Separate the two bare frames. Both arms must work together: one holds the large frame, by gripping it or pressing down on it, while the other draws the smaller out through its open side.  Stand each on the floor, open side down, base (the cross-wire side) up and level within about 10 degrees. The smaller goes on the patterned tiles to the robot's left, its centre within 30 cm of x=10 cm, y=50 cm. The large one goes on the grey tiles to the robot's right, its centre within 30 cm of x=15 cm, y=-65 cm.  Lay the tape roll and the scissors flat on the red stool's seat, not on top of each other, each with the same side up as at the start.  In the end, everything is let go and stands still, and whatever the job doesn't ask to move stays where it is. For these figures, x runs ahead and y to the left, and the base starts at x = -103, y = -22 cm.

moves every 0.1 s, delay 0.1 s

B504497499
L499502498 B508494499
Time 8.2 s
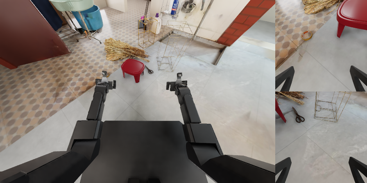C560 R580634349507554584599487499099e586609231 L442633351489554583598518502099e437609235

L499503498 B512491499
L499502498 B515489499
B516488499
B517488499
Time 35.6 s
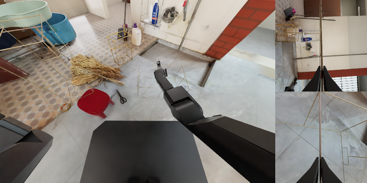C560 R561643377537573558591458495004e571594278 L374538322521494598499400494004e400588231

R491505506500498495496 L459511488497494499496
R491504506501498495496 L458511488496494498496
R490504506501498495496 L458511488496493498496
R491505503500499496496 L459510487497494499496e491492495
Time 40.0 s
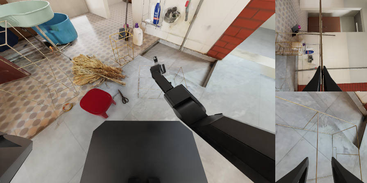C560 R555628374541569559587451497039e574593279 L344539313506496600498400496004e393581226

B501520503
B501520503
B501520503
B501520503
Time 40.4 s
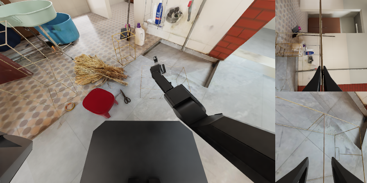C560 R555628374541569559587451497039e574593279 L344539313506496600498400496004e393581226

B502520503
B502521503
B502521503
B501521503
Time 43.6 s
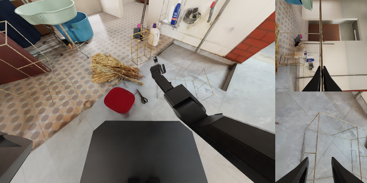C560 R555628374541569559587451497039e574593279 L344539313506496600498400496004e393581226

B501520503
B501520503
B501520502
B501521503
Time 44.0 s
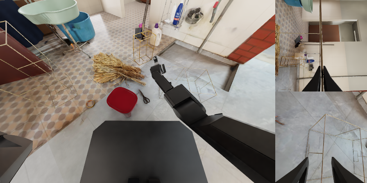C560 R555628374541569559587451497039e574593279 L344539313506496600498400496004e393581226

B501521503
B501521503
B501520503
B501520503
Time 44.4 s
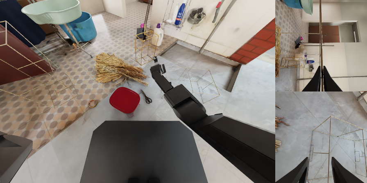C560 R555628374541569559587451497039e574593279 L344539313506496600498400496004e393581226

B501520503
B501520503
B501520503
B501520503
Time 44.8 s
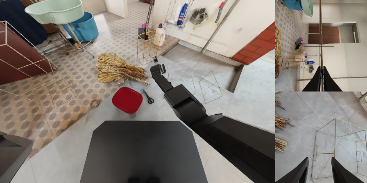C560 R555628374541569559587451497039e574593279 L344539313506496600498400496004e393581226

B501520503
B501520503
B501520502
B501520503
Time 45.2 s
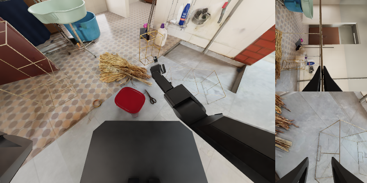C560 R555628374541569559587451497039e574593279 L344539313506496600498400496004e393581226

B501520503
B501520503
B501520503
B501520503
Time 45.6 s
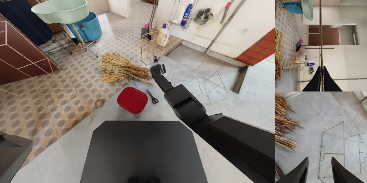C560 R555628374541569559587451497039e574593279 L344539313506496600498400496004e393581226

B500520503
B500520503
B500520503
B500520503
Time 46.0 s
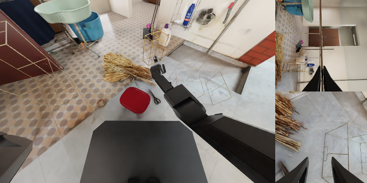C560 R555628374541569559587451497039e574593279 L344539313506496600498400496004e393581226

B500520503
B500520503
B500520503
B500520503
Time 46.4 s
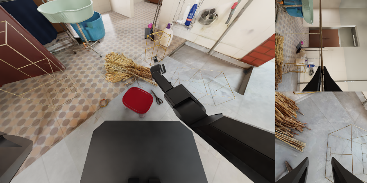C560 R555628374541569559587451497039e574593279 L344539313506496600498400496004e393581226

B500520503
B500520502
B500520502
B499520503
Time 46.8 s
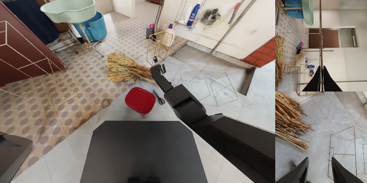C560 R555628374541569559587451497039e574593279 L344539313506496600498400496004e393581226

B499520503
B499520503
B500521503
B500521503
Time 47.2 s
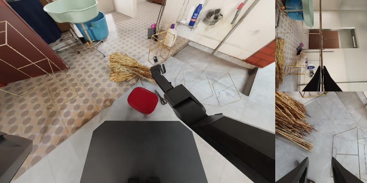C560 R555628374541569559587451497039e574593279 L344539313506496600498400496004e393581226

B500521503
B500520503
B500520503
B500520503
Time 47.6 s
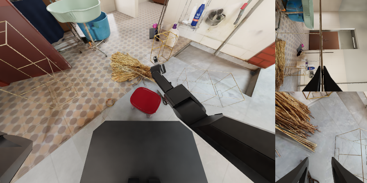C560 R555628374541569559587451497039e574593279 L344539313506496600498400496004e393581226

B499520503
B499515502
B499510501
B499506501
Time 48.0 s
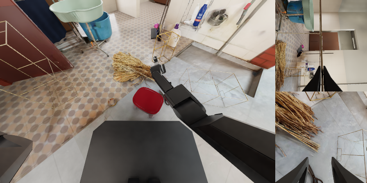C560 R555628374541569559587451497039e574593279 L344539313506496600498400496004e393581226

hold
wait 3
B503498502
B507496504
B511494506
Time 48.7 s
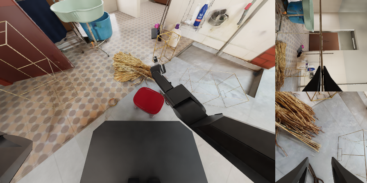C560 R555628374541569559587451497039e574593280 L344539313506496600498400496004e393581227

B514492507
B515491508
B511493505
B507495503
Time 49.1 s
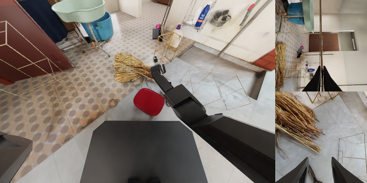C560 R555628374541569559587451497039e574593279 L344539313506496600498400496004e393581226

hold
hold
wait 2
L500516500499501500496
L499530500
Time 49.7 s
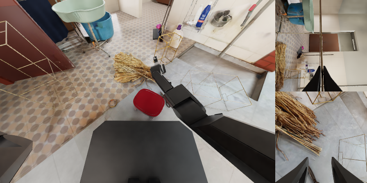C560 R555628374541569559587451497039e574593279 L344539313507496600499400496004e394582226

L498535500
L499539500498501498496
L498536499
L497539499498501499496
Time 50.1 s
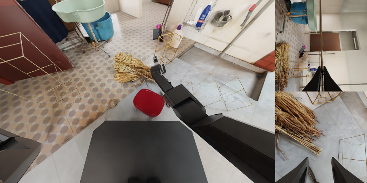C560 R555628374541569559587451497039e574593279 L344554313508497600500400497004e398586224

L498529500
L499530500
L500534500
L501542500499502499496
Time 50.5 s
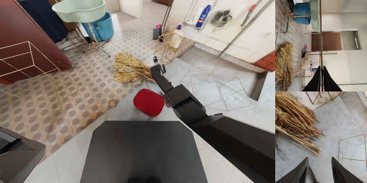C560 R555628374541569559587451497039e574593279 L343562313508497600501400497004e400588223

L500534500498501498496
L500533500498500497496
L501533501
L501538501
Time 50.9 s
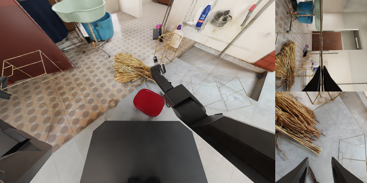C560 R555628374541569559587451497039e574593279 L343576313509497600500400497004e403591223

L500539501
L501539501
L501532501
L501525501
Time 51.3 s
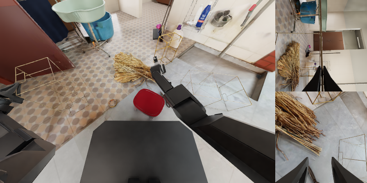C560 R555628374541569559587451497039e574593279 L343589312509498600500400498004e405593223

L501515501
L501510502
L502505503500501500524
L501504503499501499524
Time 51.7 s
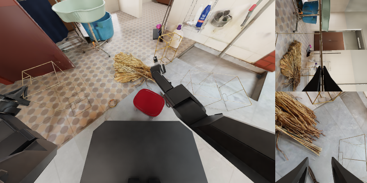C560 R555628374541569559587451497039e574593279 L343594312509498600499400498007e406593223

L501504503499501499518
L502502503
L502502503
L502501503
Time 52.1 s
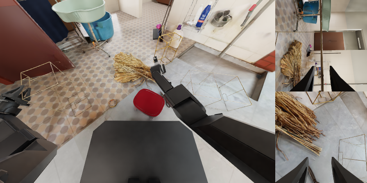C560 R555628374541569559587451497039e574593279 L343595312509498600499400498027e406593223

L501501503
L499501487500500501500
L497501472499500502500
L496501474
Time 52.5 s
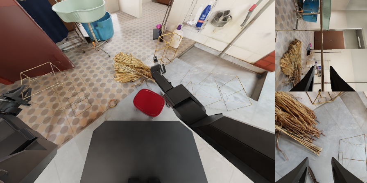C560 R555628374541569559587451497039e574593279 L344596311511499599499400499027e406593222

L493498471496499505500e496494471
L493494467495500508500e493490466
L491496460489500514500
Re503497503 L489492463488500516500
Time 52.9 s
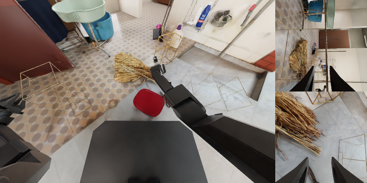C560 R555628374541569559587451497039e574593279 L342598299511507599506400506027e405592212

Re503497503 L492488467488500518500
L496488470488500518500
R505499501 L512490479488500518513
R505499501 L523490487488500518513e510494465
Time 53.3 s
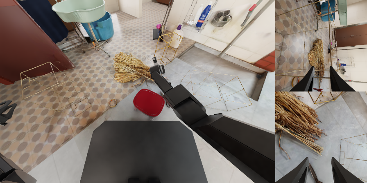C560 R553629374540570559588452497039e574593279 L340597287507528596527407525030e404587199

R503499501 L536488496490501516507e514498469
L542496499489502514500
L538494503493503512500
L536493503493503512500
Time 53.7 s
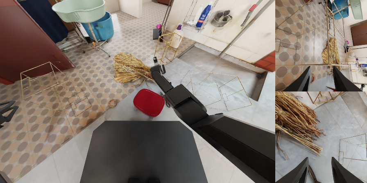C560 R554629374541570559587452497039e574593280 L352594286498544590546421540039e408586189

L537495502491502513500
L536495502493503510500
R506501492498498503507 L537495504493503511500
R512501484496495506507 L537497506491501513500
